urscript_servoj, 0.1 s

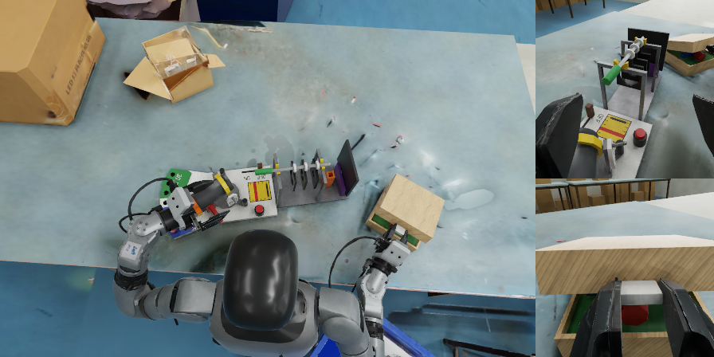R joints 29 -23 -9 -25 33 -10 -23, 218 -340 98, 87 -49 -6, -49 -87 -2, 26. L joints -2 55 51 -45 -70 60 -43, 225 132 232, 56 -81 -17, -82 -57 0, 78. Camera -30 9 983, 38 1 -92, 8 -100 2
servoj([0.5071, -0.4095, -0.1591, -0.4388, 0.5808, -0.1673, -0.4033]) # right
rq_move(172) # right
servoj([-0.0319, 0.9542, 0.8918, -0.7820, -1.2149, 1.0476, -0.7441]) # left
rq_move(7) # left

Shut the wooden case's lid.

servoj([0.4958, -0.3522, -0.0948, -0.3021, 0.5437, -0.2033, -0.3596]) # right
rq_move(193) # right
rq_move(1) # left
